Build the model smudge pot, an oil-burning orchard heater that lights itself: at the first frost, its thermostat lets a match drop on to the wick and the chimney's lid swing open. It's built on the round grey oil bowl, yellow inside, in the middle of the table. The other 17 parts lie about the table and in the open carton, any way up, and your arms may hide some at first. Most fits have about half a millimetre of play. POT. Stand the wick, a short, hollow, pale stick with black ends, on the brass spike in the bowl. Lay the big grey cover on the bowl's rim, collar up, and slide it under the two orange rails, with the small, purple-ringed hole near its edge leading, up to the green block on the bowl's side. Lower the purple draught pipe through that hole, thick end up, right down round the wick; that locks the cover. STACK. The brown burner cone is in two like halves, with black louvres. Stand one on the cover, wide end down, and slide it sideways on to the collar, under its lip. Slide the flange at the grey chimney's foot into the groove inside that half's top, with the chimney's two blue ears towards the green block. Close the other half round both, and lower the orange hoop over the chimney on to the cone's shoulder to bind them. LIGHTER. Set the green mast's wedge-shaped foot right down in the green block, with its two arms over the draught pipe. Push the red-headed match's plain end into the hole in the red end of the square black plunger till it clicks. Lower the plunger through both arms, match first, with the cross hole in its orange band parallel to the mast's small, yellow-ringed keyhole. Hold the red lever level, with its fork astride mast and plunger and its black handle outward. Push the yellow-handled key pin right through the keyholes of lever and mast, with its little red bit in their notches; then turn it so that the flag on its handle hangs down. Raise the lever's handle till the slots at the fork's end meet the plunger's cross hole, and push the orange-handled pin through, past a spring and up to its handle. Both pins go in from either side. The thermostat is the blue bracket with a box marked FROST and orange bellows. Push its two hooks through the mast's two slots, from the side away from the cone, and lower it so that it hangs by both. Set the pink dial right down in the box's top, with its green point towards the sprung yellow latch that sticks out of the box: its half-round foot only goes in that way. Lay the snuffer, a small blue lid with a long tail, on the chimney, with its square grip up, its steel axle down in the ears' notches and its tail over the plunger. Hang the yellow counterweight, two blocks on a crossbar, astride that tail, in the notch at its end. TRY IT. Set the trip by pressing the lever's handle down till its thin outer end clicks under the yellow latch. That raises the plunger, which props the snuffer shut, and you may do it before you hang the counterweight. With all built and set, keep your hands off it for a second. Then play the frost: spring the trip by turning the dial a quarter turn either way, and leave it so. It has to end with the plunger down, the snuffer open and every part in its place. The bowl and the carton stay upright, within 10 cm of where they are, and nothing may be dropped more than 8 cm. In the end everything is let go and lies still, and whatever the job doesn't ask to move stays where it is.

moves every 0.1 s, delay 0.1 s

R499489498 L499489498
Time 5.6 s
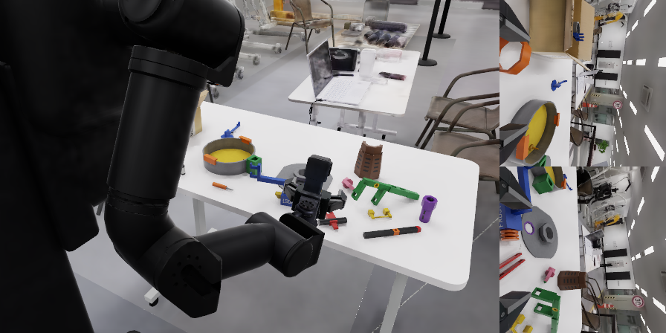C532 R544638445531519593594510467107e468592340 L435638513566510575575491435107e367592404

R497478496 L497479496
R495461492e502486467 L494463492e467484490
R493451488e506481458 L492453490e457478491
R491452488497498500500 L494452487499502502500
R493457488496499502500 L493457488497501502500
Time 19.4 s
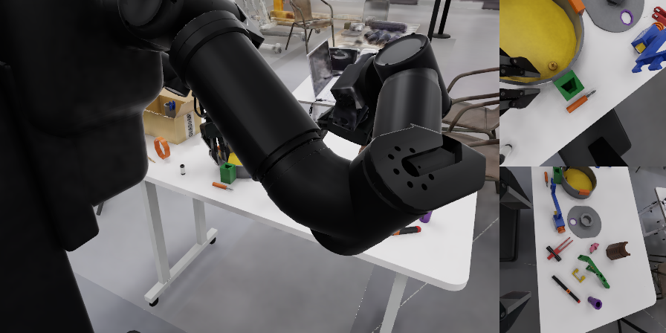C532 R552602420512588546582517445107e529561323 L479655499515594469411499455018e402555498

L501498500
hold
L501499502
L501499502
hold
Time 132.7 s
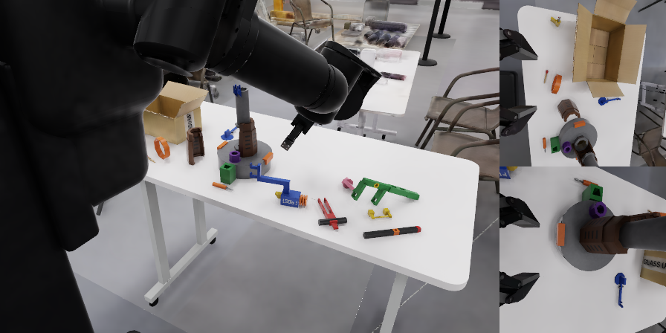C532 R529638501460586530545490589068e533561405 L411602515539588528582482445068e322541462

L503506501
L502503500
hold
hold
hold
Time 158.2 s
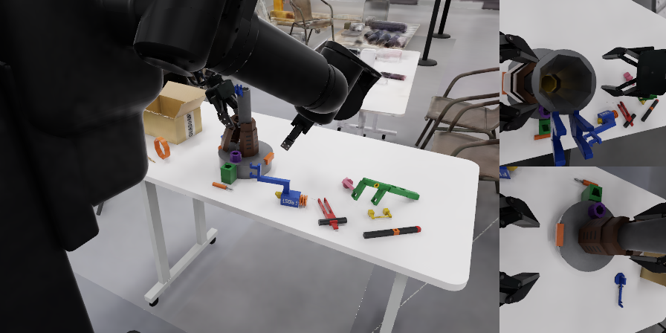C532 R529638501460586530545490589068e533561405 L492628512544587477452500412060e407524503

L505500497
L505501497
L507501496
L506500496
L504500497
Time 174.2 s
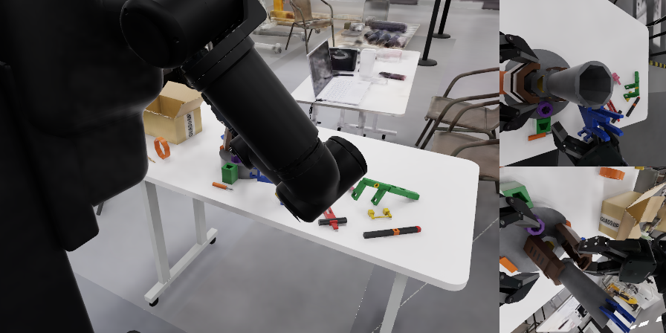C532 R497632493495545589579447531068e525584365 L491626514554579470451500413060e400528505

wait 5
L500501499499500498490
L501501499497500496490
L501502499496499495490
L502502499497499494490
L502501498497500494490
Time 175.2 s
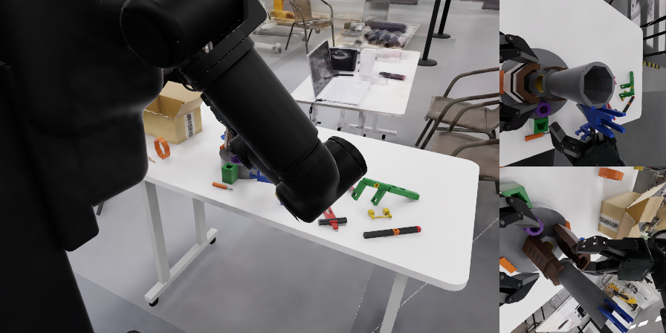C532 R497631493495545589579447531068e525584365 L491627513559574467451500413060e399531505

L501502499496500494490
L501501500498499496490
hold
hold
hold
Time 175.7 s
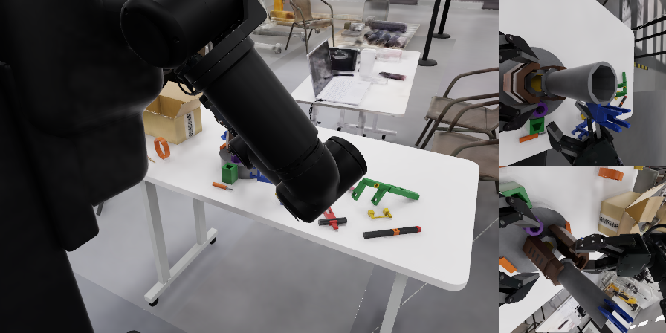C532 R497631493495545589579447531068e525584365 L491627513562570465452500412060e397534504

hold
L504500498
L507500497
L506500496
L506501497
L506501497
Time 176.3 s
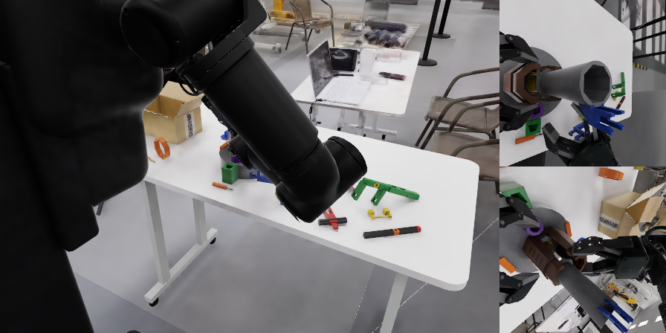C532 R497631493495545589579447531068e525584365 L493627512563570466452500412060e398534504

L505501496
L505500497
L506500497
L505500497
L503500499
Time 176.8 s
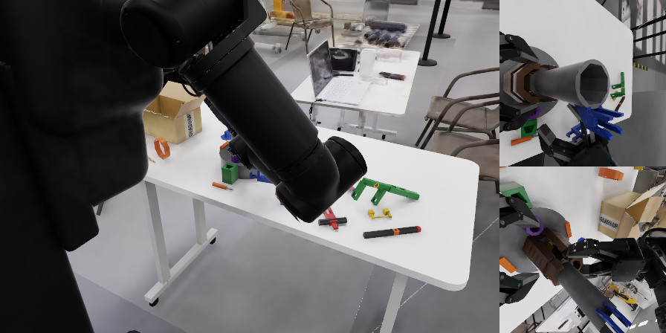C532 R497631493495545589579447531068e525584365 L495627511562570466452500412060e400534504

hold
hold
hold
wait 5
L502499499500501500490
L504499498
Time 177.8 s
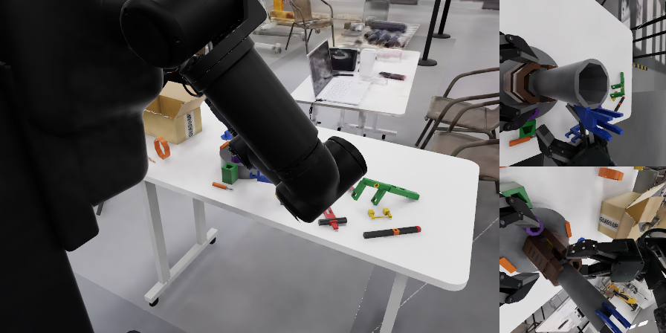C532 R497631493495545589579447531068e525584365 L496627510562570465451500413060e401535504

L505499497
L505499497
L505499497
L504500497
L503500498
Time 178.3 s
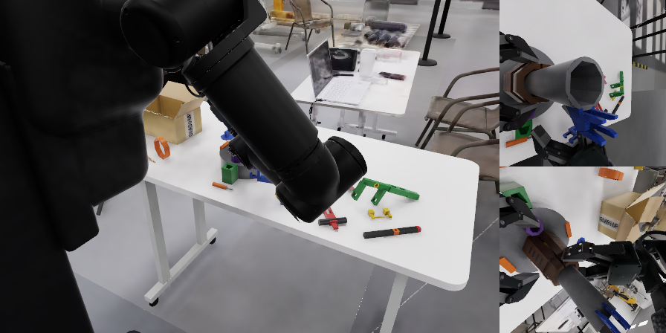C532 R497631493495545589579447531068e525584365 L498627509562570465451500413060e402535504

L502499499
L502499499
L502499499
L502499499
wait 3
L501499499500501500514
L501499499500501500509
L500500499500500500507
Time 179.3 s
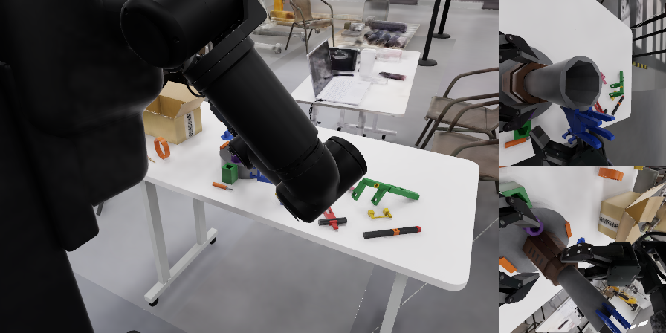C532 R497631493495545589579447531068e525584365 L500626509563569465451500413068e402535504

L495504502
L496504502
L497502501
L498501500
hold
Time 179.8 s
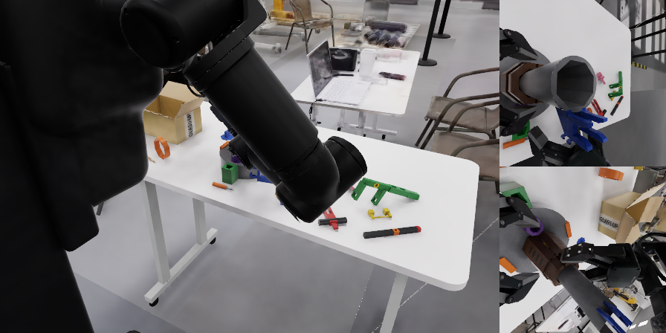C532 R497631493495545589579447531068e525584365 L499627509562570465451500413068e402534504

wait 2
L496496502
L492492504
L486488507501502501500
L483487507502505503500
L483492506504509505521
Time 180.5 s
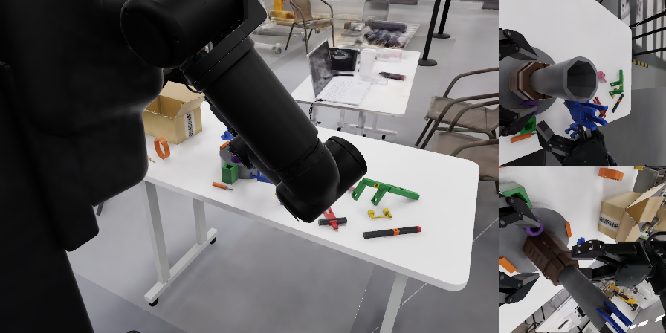C532 R497631493495545589579447531068e525584365 L493624511559572464448500415068e400531504

L484499504506512506521
L484504502506514507515
L484505501506516507500
L485505501507516507500
L485506501507516508500
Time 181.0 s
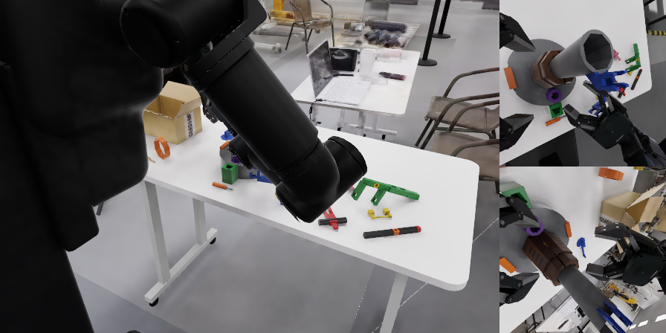C532 R497631493495545589579447531068e525584365 L484625511539582459427500431088e403527504

L485506501507516508500
L485506501507516508500
L484506501507516508500
L484505501507516507500
L484505501506516508500
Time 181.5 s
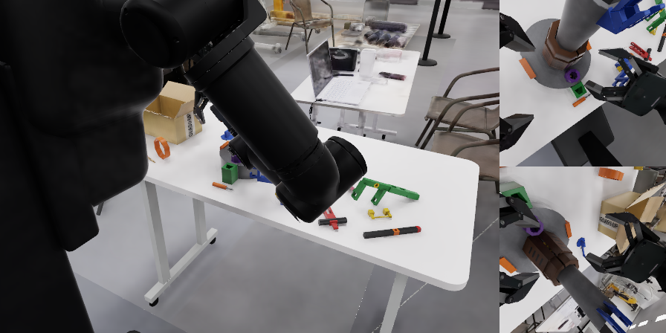C532 R497631493495545589579447531068e525584365 L475629511515591462411495455088e409525503

L484506501506516508500
L485506500507516508500
L484506500507516508500
L485505499506516508500
L484506499506516508500e506500498
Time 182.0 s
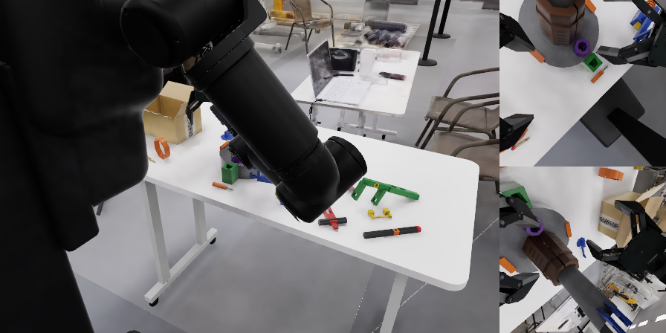C532 R497631493495545589579447531068e525584365 L466632512491596472403485481088e414524501

L484506499506516508500e505501498
L486506497505515507500
L485507497505516508500
L484506498506517508500
L484506499506517508500
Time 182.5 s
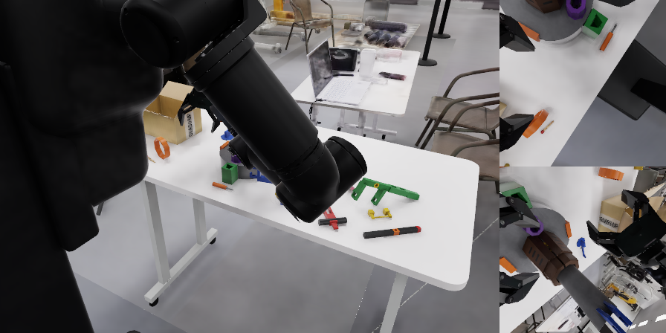C532 R497631493495545589579447531068e525584365 L456636513470595491405470509088e418523500

L484506499506516508500e502502499
L484506499506516508500e499505501
L486507495505515507500
L485507496505516508500
L484507498506516509500
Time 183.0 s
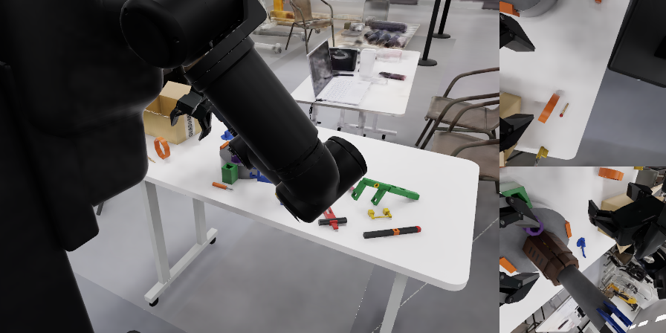C532 R497631493495545589579447531068e525584365 L448639513458590511415457529088e420523499

L484506500507516508500e499507501
L483506499506516508500e494510503
L484508494504515508500
L484508495505516508500
L483508497506516508500e498512500
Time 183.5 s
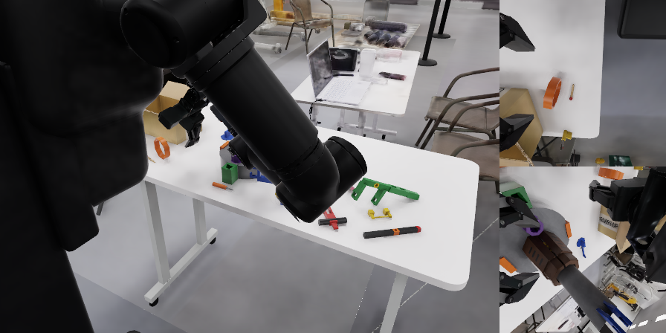C532 R497631493495545589579447531068e525584365 L440641515452581535433441545088e421526498

L482508498506516509500e494516502
L485511496503511506500
L489510497501507504500
L491507500501505504500
L493506500501505503500e489514503
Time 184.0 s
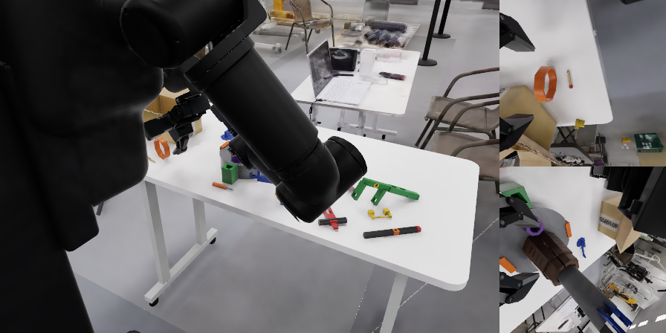C532 R497631493495545589579447531068e525584365 L433644516453572551451430552088e420531499

L496504500501503502500e485514505
L495506498
L498506500
L496506502500501500500
L495507502e491510502
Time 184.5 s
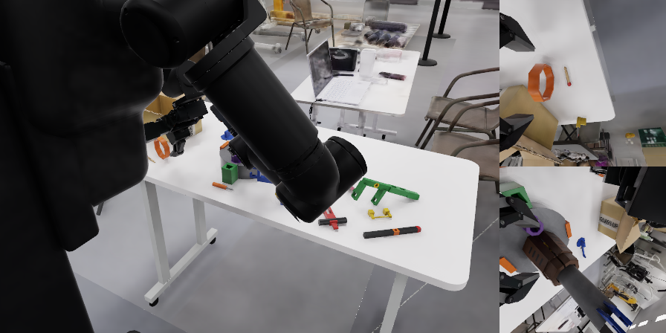C532 R497631493495545589579447531068e525584365 L432646517453571553452429552088e417534499

L496505500e491509502
L498503498
L501501499
hold
hold
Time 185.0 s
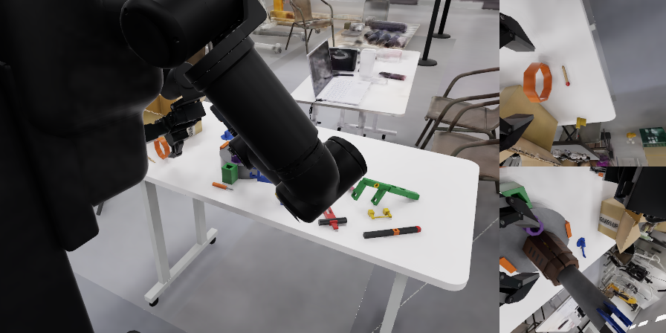C532 R497631493495545589579447531068e525584365 L430647517453571553452429552088e415537500

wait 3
L498504503
L496508506
L492513509
L489516511
L489514510e492514500
L491511508e491512500
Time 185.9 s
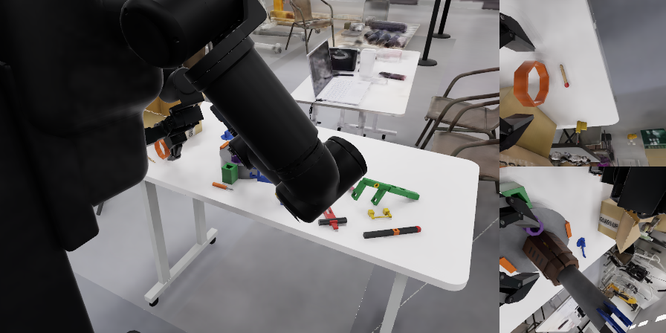C532 R497631493495545589579447531068e525584365 L427653523453571553453429552088e414540499

L493509504
L496507503
L497504502
L498502501
L499501500500501500460
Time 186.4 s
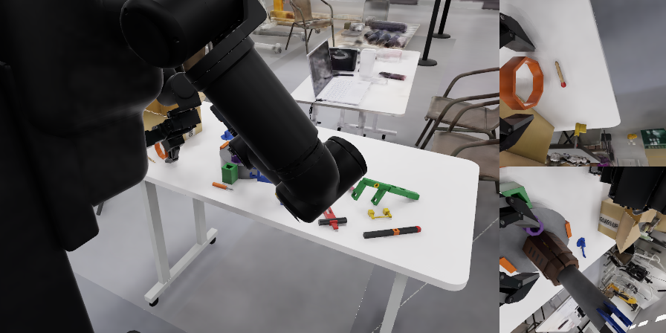C532 R497631493495545589579447531068e525584365 L426656524453571553452429552088e412543499

L499501500500501500460
L499501499500500500460
L499501499499500500460
L499501499499500500460
L499501499499500500460
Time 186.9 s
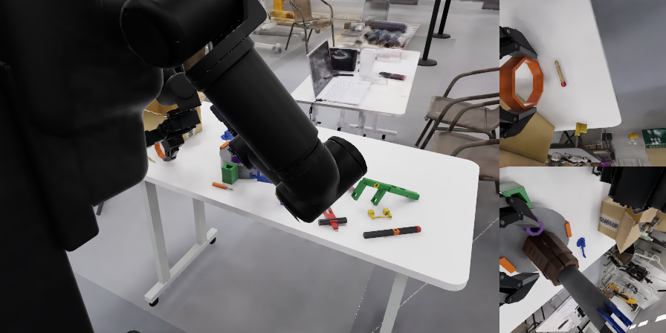C532 R497631493495545589579447531068e525584365 L426656524453571553453429552071e412543500

L499497499
L499494499
L500485501e491493505
L501478503e489488506
L502484503
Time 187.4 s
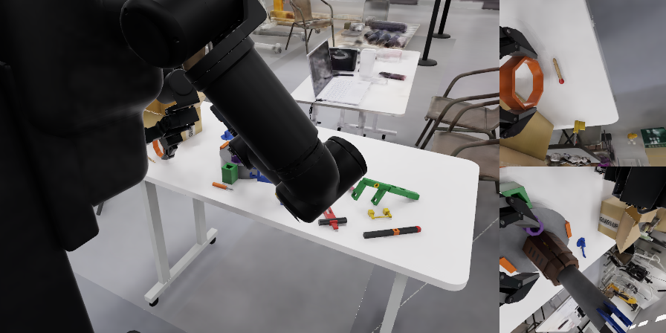C532 R497631493495545589579447531068e525584365 L425651523453571552453430553071e410541501

L503493502
L501497502
L501497502
L501497502
L502497502
L501499502
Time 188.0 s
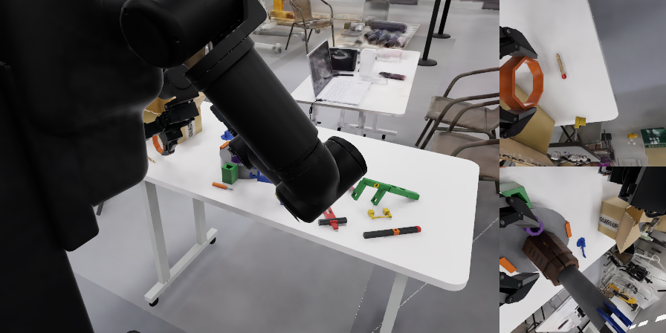C532 R497631493495545589579447531068e526583365 L425650524453571552453430553071e407537502

L501499501
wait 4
R508493500498501500500 L506490499501502497490
R515486500497502499500 L511481498501504493490
R529471501497504497500 L519466497501507488490
R536465500496506496500 L525456496502508484490
R540459502496506495500 L528450496502509482490
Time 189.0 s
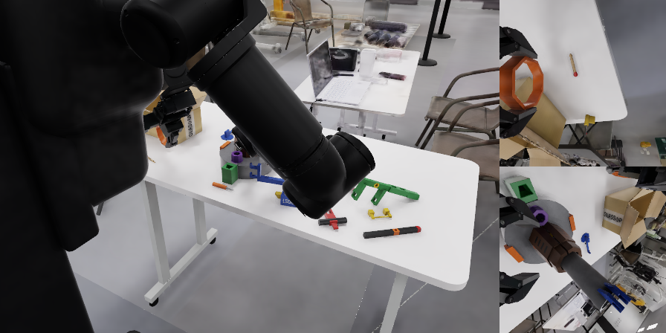C532 R506624492501551586579447531068e529581366 L433638522470576558448436556071e401530504

R539459502496506496500 L527450496502509482490
R530468502498504497500 L524456496502508485490
R519478502499502498500 L521463496501507487490
R514487500498502498500 L519467496501506488490
R510490501 L518466497501506488490
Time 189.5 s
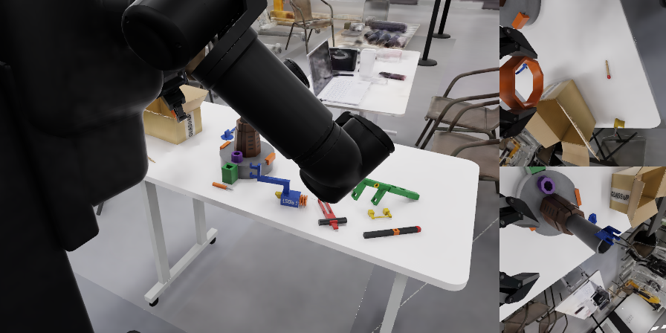C532 R518611492509556583579445528068e534576367 L444617520498578563442448563071e388516505

R504495501 L519466497501506488490
L519466497501506488490
L519467496501506488490
L518467496501506488490
L518467497501507488490
